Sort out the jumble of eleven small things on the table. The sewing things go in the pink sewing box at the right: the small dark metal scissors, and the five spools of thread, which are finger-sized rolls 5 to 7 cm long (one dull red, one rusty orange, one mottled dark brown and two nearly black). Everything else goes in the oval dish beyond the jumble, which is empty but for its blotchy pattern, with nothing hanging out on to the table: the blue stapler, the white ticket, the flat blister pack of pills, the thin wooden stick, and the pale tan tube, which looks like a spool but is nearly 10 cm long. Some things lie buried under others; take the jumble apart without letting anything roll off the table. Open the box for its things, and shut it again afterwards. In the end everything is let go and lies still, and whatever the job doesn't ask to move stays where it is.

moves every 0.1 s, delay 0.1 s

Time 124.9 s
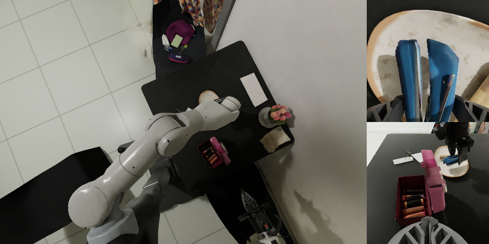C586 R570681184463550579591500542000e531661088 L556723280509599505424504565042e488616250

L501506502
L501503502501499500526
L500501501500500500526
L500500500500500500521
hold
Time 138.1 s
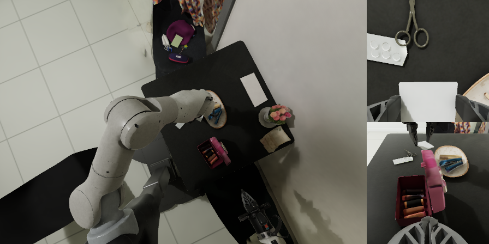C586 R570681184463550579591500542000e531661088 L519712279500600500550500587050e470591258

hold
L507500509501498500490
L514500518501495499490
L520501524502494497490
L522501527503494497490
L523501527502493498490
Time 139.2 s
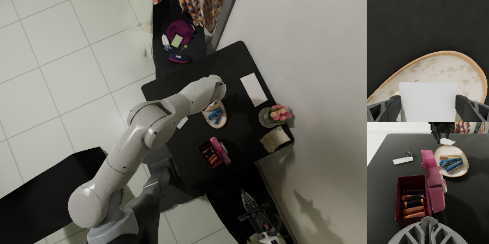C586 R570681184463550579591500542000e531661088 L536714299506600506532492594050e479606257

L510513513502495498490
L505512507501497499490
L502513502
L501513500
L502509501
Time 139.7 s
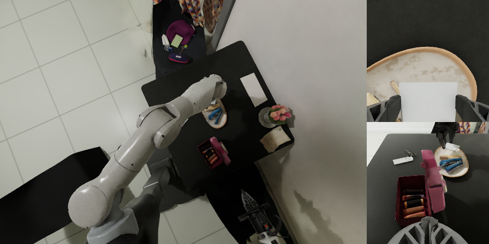C586 R570681184463550579591500542000e531661088 L539722304508599509526490596050e482617256

L502507501500499499490
L501505500
L501506500
L501507500
L501507500
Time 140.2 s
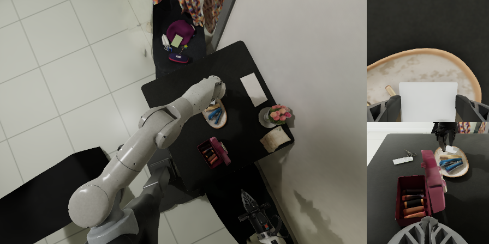C586 R570681184463550579591500542000e531661088 L539725304508599509525490596050e482620256

L501505500
L501503500500500499514
L502501499500500499510
L501500499500500500507
hold
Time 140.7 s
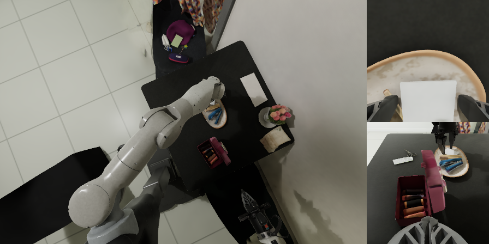C586 R570681184463550579591500542000e531661088 L539726304509599509525489596059e482621255

hold
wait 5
L500491500
L500481500
L494472497500503501463
L487469493499505502463
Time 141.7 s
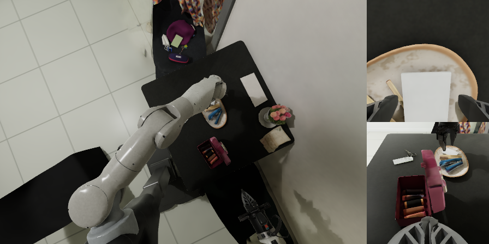C586 R570681184463550579591500542000e531661088 L539719304508599509526489596045e481614256

L478478488498507502477
L471490484497508503495
L467499481497507503500
L468500482498506502500
L467502481497506502500
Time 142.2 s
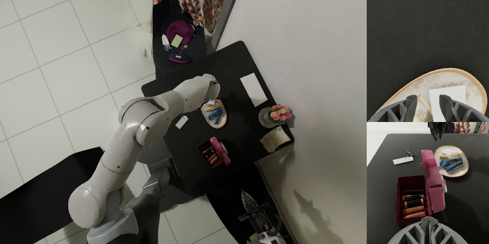C586 R570681184463550579591500542000e531661088 L525712298505600506538493592022e472599260

L468502480497506502500
L468501481498506502500
L470501482498506502500
L481501488498503502500
L485501490499503501500e487496504
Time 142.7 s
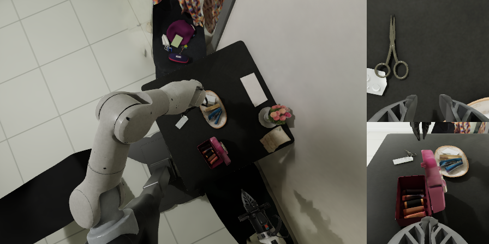C586 R570681184463550579591500542000e531661088 L511713290502600502546497589022e463591262

L483500490499504501500e485495504
L483501488498503501500
L487500491
L489501493499502501500
L491501494
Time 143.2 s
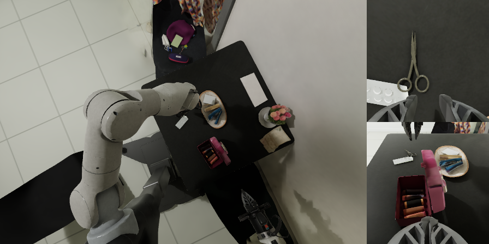C586 R570681184463550579591500542000e531661088 L503713287501600501550499587022e458588262

L493500495500502500500
L494500496
L494501495499502500500
L493501495
L494500496
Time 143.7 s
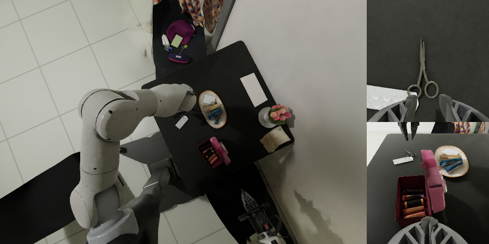C586 R570681184463550579591500542000e531661088 L500713285500600501552499585022e456587263

L497500497
L499501498
hold
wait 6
L496509502500499501500
L491519504500498501500
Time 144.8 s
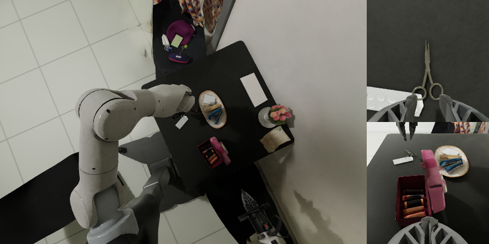C586 R570681184463550579591500542000e531661088 L499714284500600501552500585022e456589263

L491526505
L495529504500498500500
L498527503
L499524502
L501517501
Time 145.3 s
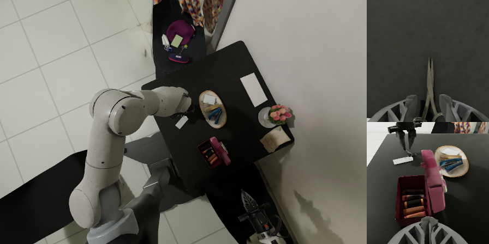C586 R570681184463550579591500542000e531661088 L496727286500600500550500586022e458596265

L500511501
L501505502500500499477
L501502501500500500478
L499501499499500501492
L499501498499500500494
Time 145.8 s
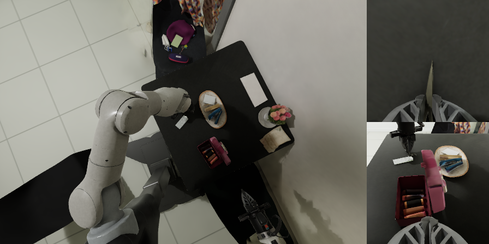C586 R570681184463550579591500542000e531661088 L496730286500600501550499586006e460599266

L499502499500499500494
L499501499500499500494
L499496499
L499490499
L500482500
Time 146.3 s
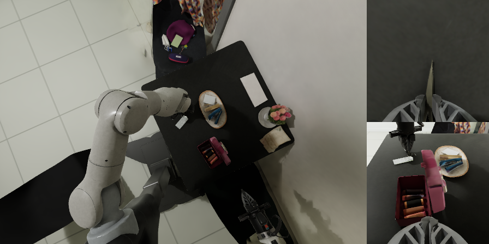C586 R570681184463550579591500542000e531661088 L496729286500600500550500587006e459597266

L500478500
L500471500
L500465500
L501471500
L501479500
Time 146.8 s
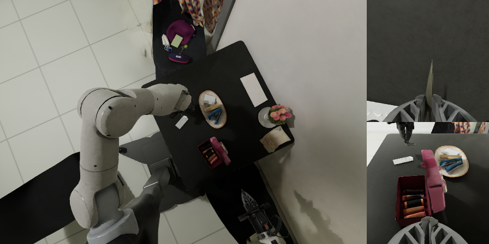C586 R570681184463550579591500542000e531661088 L496715286500600500550500587006e454589264

L500489500
L501496501
hold
hold
L505499490501500499494
L511498481501499498494
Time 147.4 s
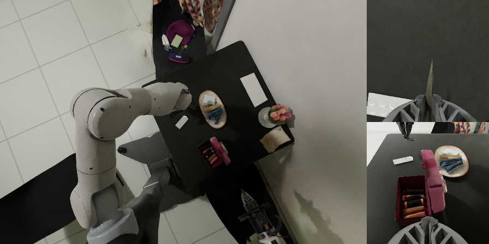C586 R570681184463550579591500542000e531661088 L496712285501600501549498587006e453586263

L516497472501498497494
L517497471502498496494
L516497468501499496494
L516497469501499497494
L517497469501498497494
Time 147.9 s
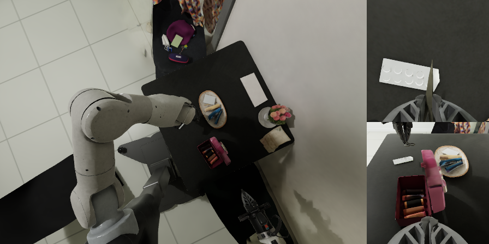C586 R570681184463550579591500542000e531661088 L505711271507600504546493589006e453584262

L516497469502498496494
L514498469502499497494
L515499468501499497494
L516499469501498497494
L514499468501498497494
